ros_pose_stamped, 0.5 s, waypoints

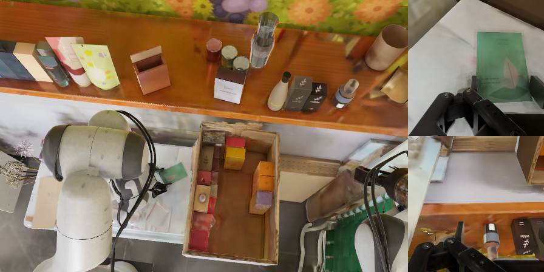R 348 -359 534, 49 1 -87, 1 100 1, 88. L 404 232 11, 40 -59 -71, -83 -56 0, 65. Camera 68 37 1350, 37 4 -93, 12 -99 0
right_pose: {position: {x: 0.3480, y: -0.3587, z: 0.5343}, orientation: {x: 0.004, y: 0.967, z: 0.005, w: 0.253}}
right_gripper: {position: 0.0876}
left_pose: {position: {x: 0.4041, y: 0.2324, z: 0.0107}, orientation: {x: 0.816, y: -0.433, z: 0.340, w: 0.178}}
left_gripper: {position: 0.0649}

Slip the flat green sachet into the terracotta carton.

left_pose: {position: {x: 0.3930, y: 0.2412, z: 0.1407}, orientation: {x: 0.770, y: -0.490, z: 0.354, w: 0.204}}
left_gripper: {position: 0.0248}
